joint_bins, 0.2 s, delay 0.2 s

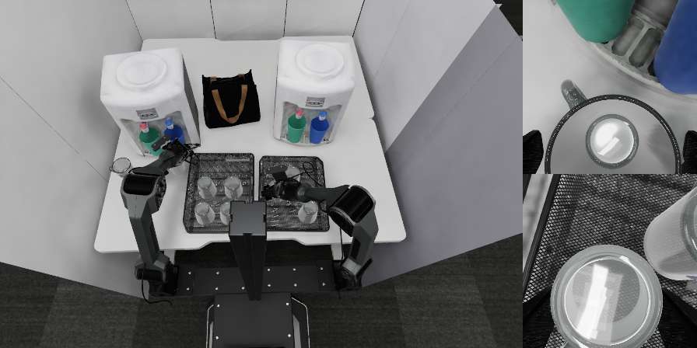R joints 43 106 -52 -40 24 66, 311 -89 70, 42 8 -90, 20 -98 1, 66. L joints -8 117 -74 38 38 -79, 449 325 68, 34 32 -88, 67 -74 0, 99. Camera -162 -4 1091, 47 -2 -88, -3 -100 1

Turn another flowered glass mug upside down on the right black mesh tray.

128 128 128 128 128 128 140 128 128 128 128 128 128 255
